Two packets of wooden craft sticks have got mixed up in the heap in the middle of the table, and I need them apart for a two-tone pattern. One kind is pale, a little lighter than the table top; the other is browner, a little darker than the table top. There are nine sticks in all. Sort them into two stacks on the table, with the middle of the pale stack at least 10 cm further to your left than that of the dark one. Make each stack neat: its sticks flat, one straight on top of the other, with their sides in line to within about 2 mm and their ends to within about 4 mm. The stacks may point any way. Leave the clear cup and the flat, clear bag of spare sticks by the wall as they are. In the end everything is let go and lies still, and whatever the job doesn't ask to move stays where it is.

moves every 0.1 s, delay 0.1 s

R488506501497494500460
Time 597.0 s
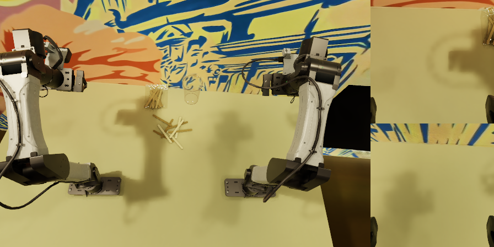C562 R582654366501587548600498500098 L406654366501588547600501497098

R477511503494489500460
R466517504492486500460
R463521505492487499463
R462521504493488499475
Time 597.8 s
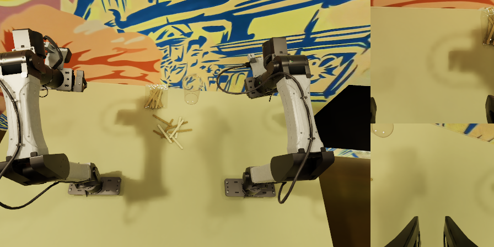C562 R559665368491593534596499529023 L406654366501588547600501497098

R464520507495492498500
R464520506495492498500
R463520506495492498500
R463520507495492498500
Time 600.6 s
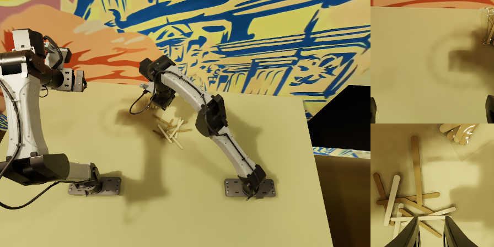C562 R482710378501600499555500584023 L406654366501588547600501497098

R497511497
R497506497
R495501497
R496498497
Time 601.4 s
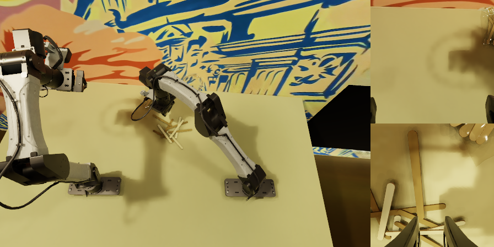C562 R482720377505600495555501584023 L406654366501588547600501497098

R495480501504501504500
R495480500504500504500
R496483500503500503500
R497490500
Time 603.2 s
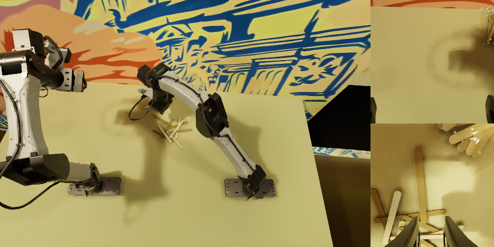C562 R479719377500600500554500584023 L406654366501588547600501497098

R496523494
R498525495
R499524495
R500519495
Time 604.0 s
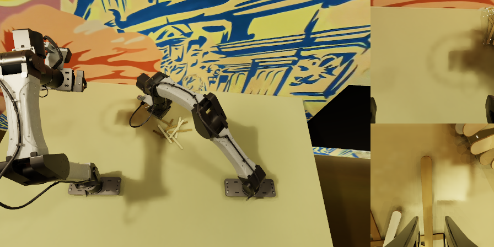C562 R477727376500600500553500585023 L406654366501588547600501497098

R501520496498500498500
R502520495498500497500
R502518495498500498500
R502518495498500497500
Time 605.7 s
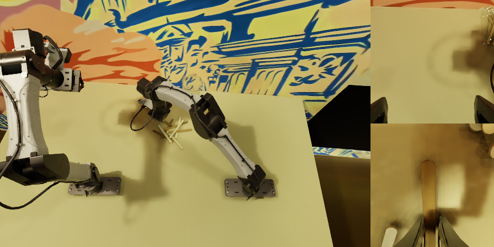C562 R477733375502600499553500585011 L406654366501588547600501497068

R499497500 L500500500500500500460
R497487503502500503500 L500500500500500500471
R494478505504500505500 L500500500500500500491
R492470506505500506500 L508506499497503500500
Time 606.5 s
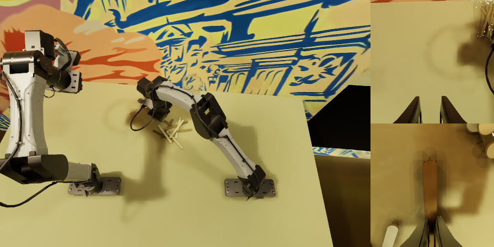C562 R478731374500600501555500584008 L414660365505592540599500488019

R522462500504515505500 L522516500496502501500
R531468499504516504500 L522515501497502501500
R539469498503518503500 L525517500496502501500
R541469500504518503500 L526518500496502501500
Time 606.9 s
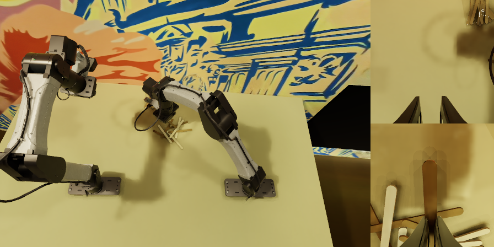C562 R486727371500600500563500578008 L421665364506593535598501482019

R540470499504518504500 L527519500495502501500
R540474498504518503500 L526519500495502501500
R541477497504518503500 L526518501495503501500
R541478497504518503500 L527518501496503501500
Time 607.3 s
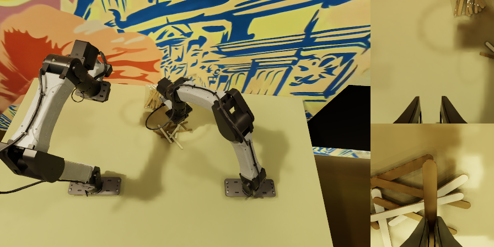C562 R501724367501600500576499565008 L432672363507596528597500476019

R541479497504518503500 L527518500496503501500
R540479497504518503500 L527519499496503502500
R540481496504518502500 L527519500495503502500
R540482496504518502500 L527519500495503502500
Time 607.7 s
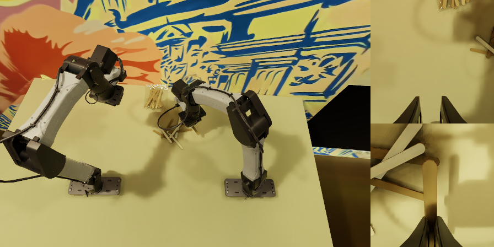C562 R513722363501600499584499554008 L440677363507597523596500470019

R540483497504518502500 L527519500496503502500
R541483497504518502500 L528519500496503502500
R540484497504517502500 L527519500496503502500
R541486496504517502500 L528520500496503502500
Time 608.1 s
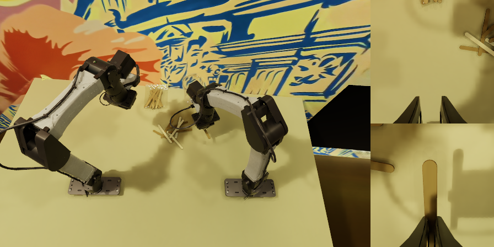C562 R529721359502600498593499537008 L451684362505599516593501464019

R541488496504517502500 L528519500496503502500
R540489496504516502500 L528518499496503502500
R538496499505511502500 L529518500496504502500
R537503501505507502500 L532516502497504501500
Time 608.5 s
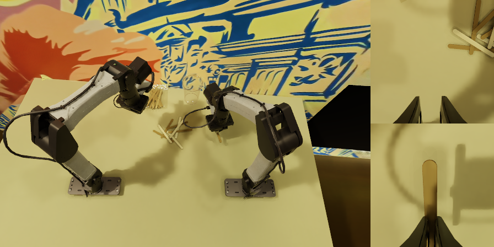C562 R541721356502600497597499523008 L458691361503600509591501460019

R535507501504503502500 L531513503498504500500
R527508503503500501500 L536512505498504500500
R520508506504498501500 L539513504497505500500
R513504507504497501500 L534510504498504499500
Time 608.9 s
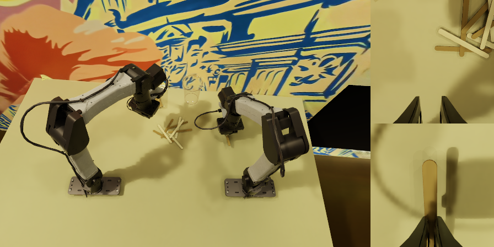C562 R552726355501600499599499517008 L467698361499600503589503454019

R508499504502498501500 L533513502497504499500
R504496504 L535513503498505499500
R502495505 L533513502498504498500
R502495505 L528515500499503498500
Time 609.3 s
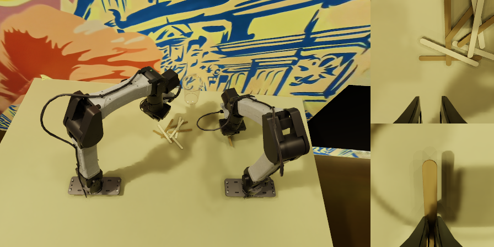C562 R554728355501600499598499519008 L476705361495600499586504449019

R502495505 L523513501500500497500
R502495505 L521512501501500496500
R501495504 L518512499500499497500
R500495504 L514511497
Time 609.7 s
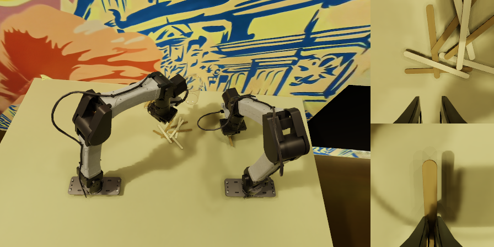C562 R554728356501600499598499519008 L481710361496600499585503447019

R500495504 L509509496
R500495504 L507509496
R499495504 L505510496
R499496504 L505512495
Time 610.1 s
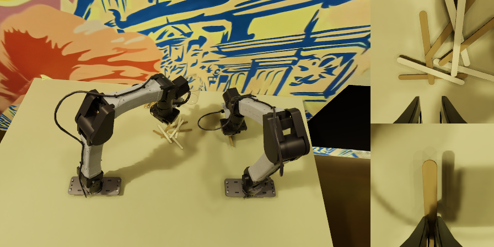C562 R555728356501600500598499519008 L483712361497600500585503448019

R499497503 L505513494
R499498502 L505513495
R499498502 L504511495
L504508495
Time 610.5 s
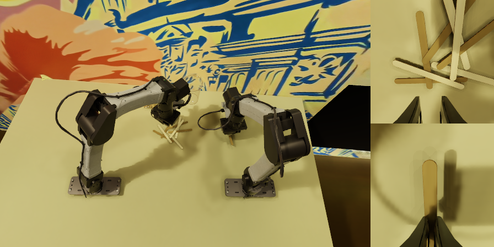C562 R554727356500600501598499519008 L484715360497600500585502448019

L504505496
L504504496
L504504497
L504504497
L503504497
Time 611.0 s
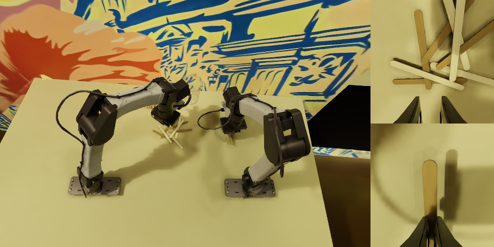C562 R554727357500600501598499519008 L484716360497600499585502448019

L502503498
hold
hold
hold
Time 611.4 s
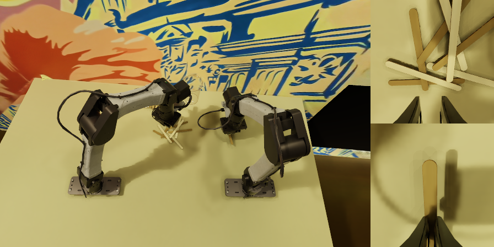C562 R554727357500600501598499519008 L485716359497600498585501448019

hold
R503502500 L504505499500501500500
R506504501 L509509497
R510508501 L513517495500503500500
R513511501 L513520494
R511511499 L508516495
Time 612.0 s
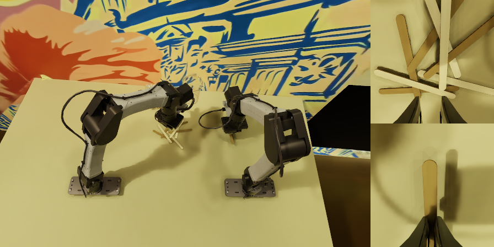C562 R556727359500600503598500517008 L489721358498600499584501445019

R509515494497498499500 L505515496
R508517492496498499500 L504513499
R508518491496498499500 L503513499
R507517491495499499500 L501509498
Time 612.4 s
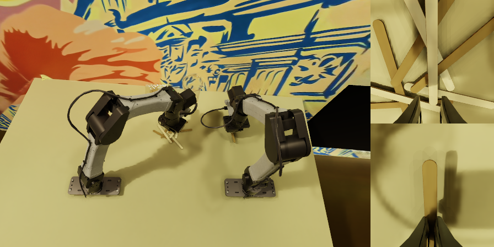C562 R558728360500600505598499518008 L491726357498600499584501445019

R505516490495499499500 L500507499
R504516491495499499500 L501506500
R504516491496499499500 L501508500
R504516490496499499500 L500507499
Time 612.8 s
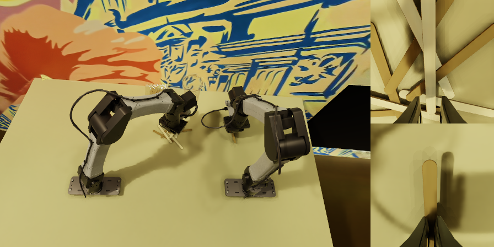C562 R558729360500600505598499519008 L491729357498600499584501445019

R504516490496500499500 L499507499
R504516490495500499500 L499506500
R504515490495500499500 L499505500
R504514490495500499500 L499503500
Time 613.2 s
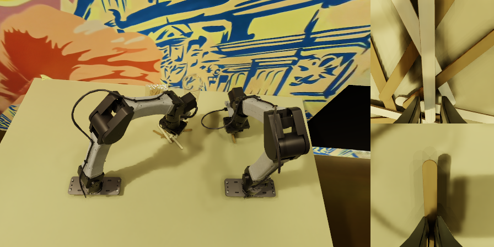C562 R558730360500600504598499519008 L491731357498600499584501445019

R504513490496500499500
R504513490496500499500
R504512490496500499500
R504512490496500499500
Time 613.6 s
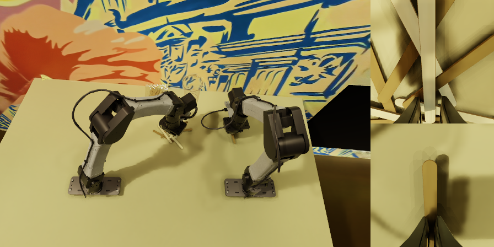C562 R559731359500600504598499519008 L491731357498600498584501445019

R503509492496499500500
R502505496
R501502499
R501502499
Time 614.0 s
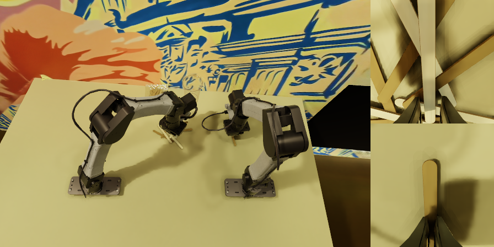C562 R559733358500600501598500519008 L491731357498600498584501445019

R501502499
R501502499
R501502499
R501502499
R501502499
R501502499
R501502499
R501502499
R501502499500501499515 L500499501500500500488
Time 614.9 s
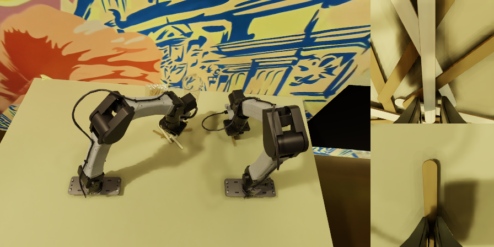C562 R559733358500600501598500520008 L491731357498600498584501445019

R501502499500501499515 L500499501500500500488
R501501499500501499509 L501498501501500500495
R500500500500500500500 L500500500500500500500
hold
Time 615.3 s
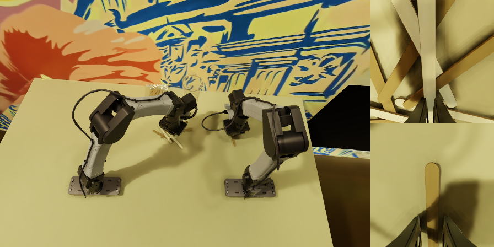C562 R558733358498600501598501520022 L491731357498600498584501445008

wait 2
R499491506504500501500 L504490503502500497500
R498483512508500501500 L507480506504500495500
R497476516511500502500 L510472508506500493500
R497470520514500502500 L512465510507500491500
R492471517511492502500 L504463509507497492500
R487474513507484501500 L495464507506493493500
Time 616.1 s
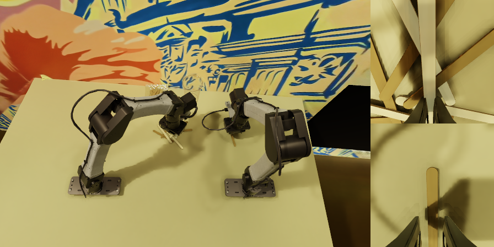C562 R558729360497600509598501521022 L492729357500600500584500446008

R478474511504477501500 L481468503505491495500
R471472510503474501500 L467473499503489497500
R465473509502472501500 L460477499502488498500
R463476508502472501500 L459479499502488498500
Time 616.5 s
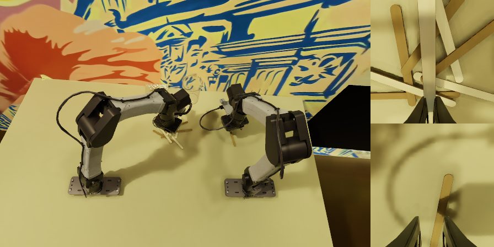C562 R552723362496600508591500543022 L483723356502600502588499453008

R462480506501472501500 L459482498502488498500
R463482504500473501500 L459484497502488499500
R462482504499473501500 L459486497502489499500
R461482504500473501500 L459488497502489499500
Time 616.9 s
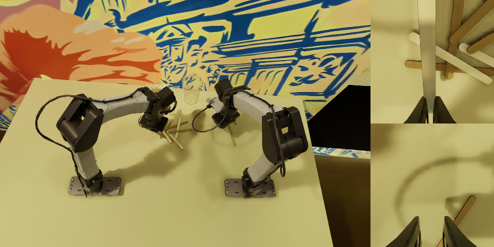C562 R542719363496600505575500566022 L470721355501600501593500464008

R461483504500472501500 L458489496502489499500
R461483503500472501500 L458489496502489499500
R461483503500472500500 L458489497502490499500
R461483502500472500500 L458490496502490499500
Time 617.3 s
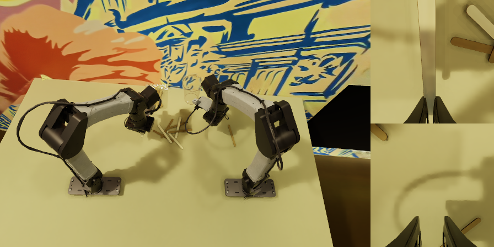C562 R533716363496600502557500582022 L457720353500600500597500475008

R461484502500473500500 L457491495502491500500
R462484502500473500500 L458491494501492500500
R462485502501473500500 L457492494501492500500
R462485502501472500500 L458494494501493500500
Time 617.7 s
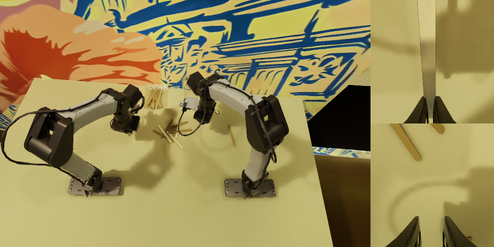C562 R520712364498600499529501596022 L442719352500600500600500490008

R463489501501472499500 L459499494501493500500
R466493501501474499500 L463502495501494500500
R475496500502480499500 L473502495501497500500
R482500499502483499500 L480504498
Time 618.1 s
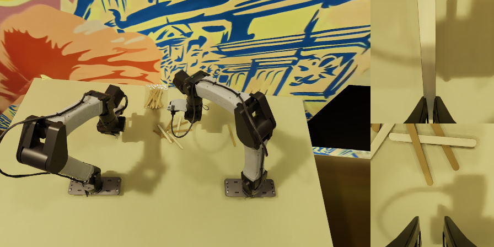C562 R511712364499600498507502600022 L430720349499600497600501500008

R487503499502485499500 L484505500503502500500
R488504500502485499500 L485506500502502500500
R489504500502487500500 L487505499502502500500
R489503501502489500500 L489503500503502500500
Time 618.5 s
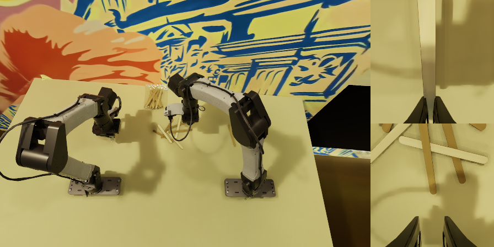C562 R509714363501600497492503600022 L425723349499600498600501501008

R491500500501492500500 L493501500502502500500
R493501499501495500500 L494500500502502500500
R493501500502496500500 L494501501502502500500
R493502499502497501500 L493503500
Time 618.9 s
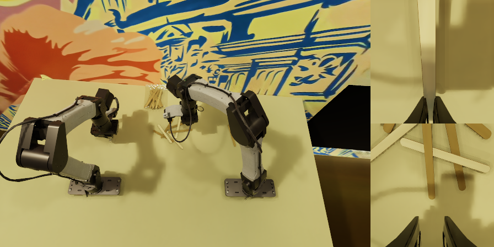C562 R508716363501600498486502599022 L423725349499600498600501500008

R494504497 L493504500
R496505496 L494504500
R497503496 L496502499
R497501496 L497500499
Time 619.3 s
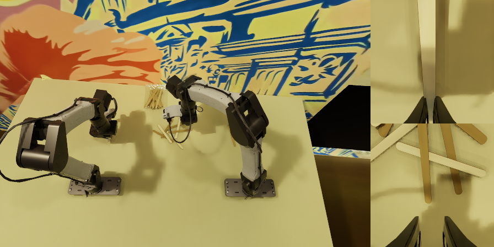C562 R507717364500600499485501599022 L422726349500600499600500500008

R497501496 L498499500
R497501496 L498499500
R498501497 L498499500
L498499500
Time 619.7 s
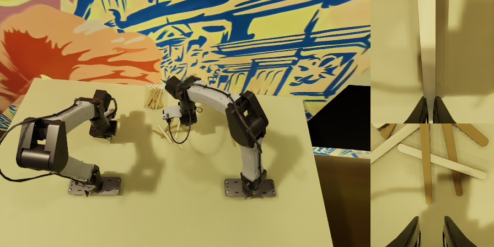C562 R506717363501600499484501599022 L421726349500600499600500499008

hold
hold
hold
hold
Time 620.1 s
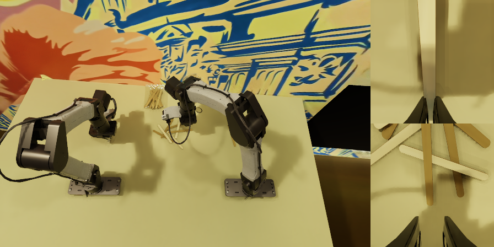C562 R506717363501600499484501599022 L421727349500600499600500499008

R497505499 L497501500
R493511497499499499500 L494502501
R490519496 L490505501
R489523496499499499500 L489507501
R493517497 L491506500
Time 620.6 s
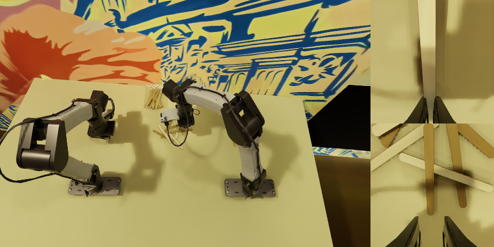C562 R503723362502600499481502598022 L418728349500600500600500500008

R496514497 L494507499
R496512499 L495508499500502500500
R497512499 L496509498
R498509499 L497507497
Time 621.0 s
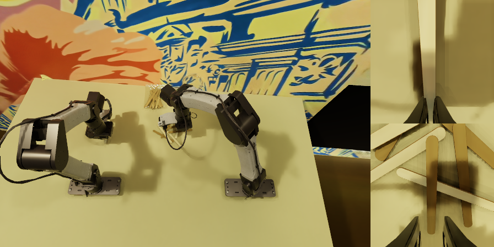C562 R502728361502600499479502598022 L416730349500600502600500499008

R499507499 L499506499
R499507501 L499507499
R500508500 L499508499
R500508500 L499508498
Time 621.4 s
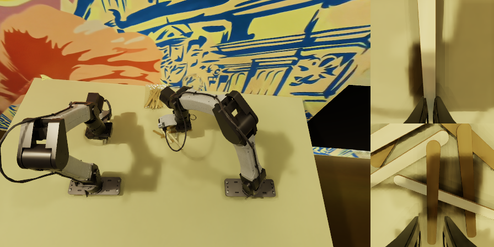C562 R502730361502600499479502598022 L416731349500600502600500499008

R500507500 L500507498
R500506500 L500507498
R500504500 L500505498
R500502500 L500504498
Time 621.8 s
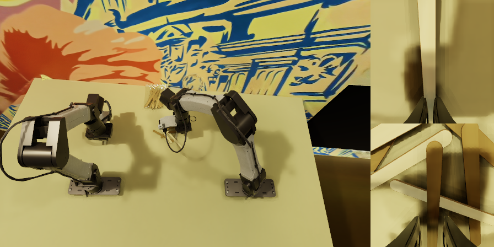C562 R502732361503600498479502598022 L415732349500600502600500498008

L501503498
L501503498
L501503499
L501503499
L501502499
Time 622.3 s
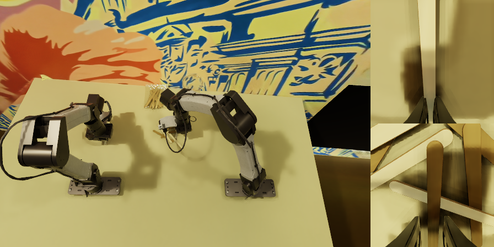C562 R502733361503600498480502598022 L415733349500600501600500498008

L500502499
hold
hold
hold
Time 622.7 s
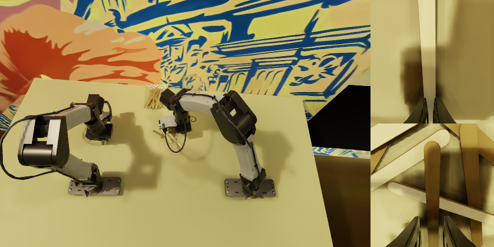C562 R502733361502600498482502598022 L415733349500600501600500498008

hold
R500500500500499500485 L500501499499500500513
R500500500500499500485 L500501500499500500513
R499498501501499501493 L501500500500500499508
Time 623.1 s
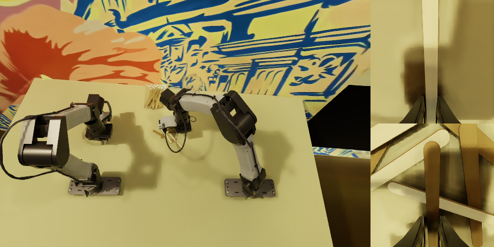C562 R502733361502600498482502598011 L415733349498600501600502499016

R498497502 L504499501
R496489504503499503500 L504492507504501498500
R493480507505499505500 L504484512509501497500
R491473509506499507500 L504477517512501497500
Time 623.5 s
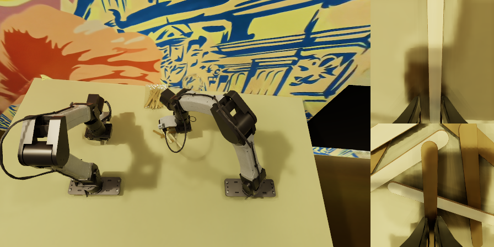C562 R502733361502600499482502598008 L414732349498600501600502499020

R488465511508499508500 L504471520515501498500
R495464510508507507500 L511473517511501499500
R501466508507516505500 L519475514506502499500
R512469504505522503500 L530475514503502499500
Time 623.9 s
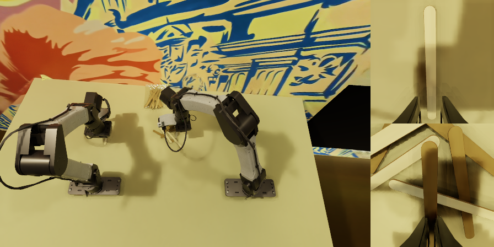C562 R501729362499600502484498599008 L416728351499600509600502497020

R523473501503526501500 L537472517504501499500
R521478500502520501500 L529477515504499499500
R524480501502522501500 L530480514503498499500
R527481500502523501500 L534481512502498500500
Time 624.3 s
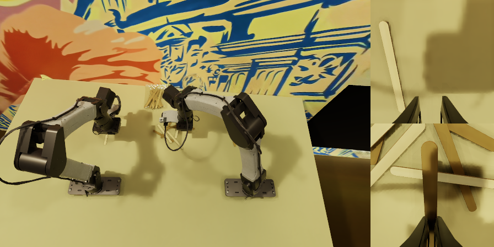C562 R504725361500600504504496600008 L426723353500600508600501492020

R523482500502520501500 L529482513502498500500
R524482501502521501500 L530482513503497499500
R527484499501523500500 L534482513502498500500
R524485499501519500500 L529484511
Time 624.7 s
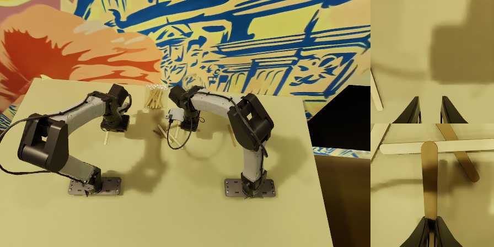C562 R511723360502600503523497597008 L436720355500600506600501490020

R525485500502520501500 L532484513502498500500
R527486499502522501500 L535483512502498500500
R524486500502519501500 L531484512503499499500
R524486499502521501500 L532483511503498499500
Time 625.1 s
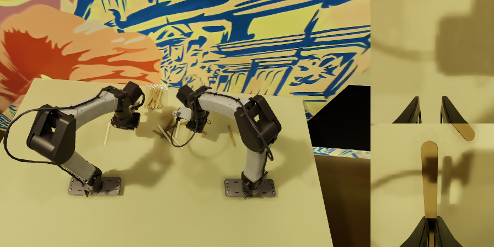C562 R519723358504600501542497591008 L447718357499600504599501488020

R527487497501522500500 L536482511501498499500
R524488498501519500500 L532484510
R524488499502520501500 L534484511502499499500
R527488497501522501500 L537483510502500499500
